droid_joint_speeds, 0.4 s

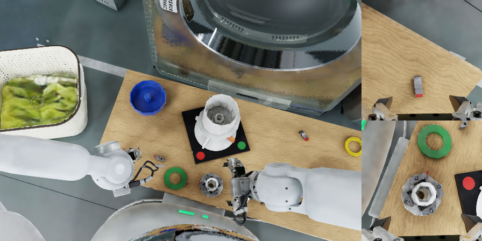R joints 20 49 -99 114 26 -35 -14, 301 -59 201, 9 31 -94, 92 34 20, 96. L joints 5 -31 81 -116 56 24 64, 307 265 173, 29 17 -94, -49 87 1, 80. Camera 105 22 1264, 31 8 -95, 26 -97 0

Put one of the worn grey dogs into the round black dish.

[0.35, 0.61, -0.21, -0.16, 0.02, -0.10, -0.42, 0.00, 0.00, 0.00, 0.00, 0.00, 0.00, 0.00, 0.00, 0.16]
